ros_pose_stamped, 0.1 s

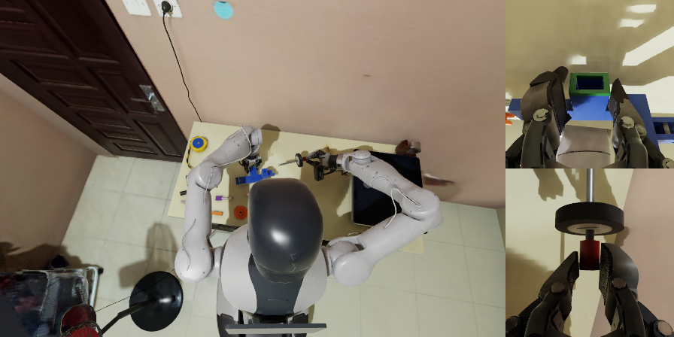R 458 -208 168, 29 82 -50, 69 18 70, 20. L 453 63 49, -27 -2 -96, 13 -99 -2, 39. Camera 26 56 1227, 34 1 -94, -1 -100 -1
right_pose: {position: {x: 0.4582, y: -0.2081, z: 0.1684}, orientation: {x: -0.405, y: -0.766, z: -0.495, w: 0.074}}
right_gripper: {position: 0.0200}
left_pose: {position: {x: 0.4532, y: 0.0633, z: 0.0490}, orientation: {x: 0.988, y: 0.068, z: -0.138, w: 0.000}}
left_gripper: {position: 0.0392}

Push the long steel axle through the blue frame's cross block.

right_pose: {position: {x: 0.4582, y: -0.2082, z: 0.1683}, orientation: {x: -0.404, y: -0.766, z: -0.495, w: 0.074}}
right_gripper: {position: 0.0000}
left_pose: {position: {x: 0.4534, y: 0.0652, z: 0.0790}, orientation: {x: 0.993, y: 0.039, z: -0.107, w: 0.022}}
left_gripper: {position: 0.0000}
